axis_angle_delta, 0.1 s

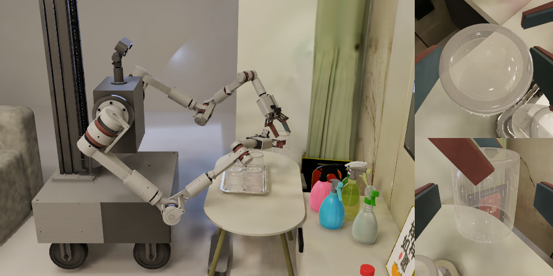R 742 -15 174, 62 75 -20, 77 -64 0, 76. L 775 19 189, 41 -52 -75, -78 -62 0, 68. Base. Camera 434 -1886 867, 0 94 -34, 100 0 0

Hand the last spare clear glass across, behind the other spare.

right position: 0.0 0.0 0.0; gripper: 7.8
left position: -0.6 2.2 -1.1; rotation: -0.90 0.01 -0.44 0.8; gripper: 2.7
base: 0.0 0.0 -0.2
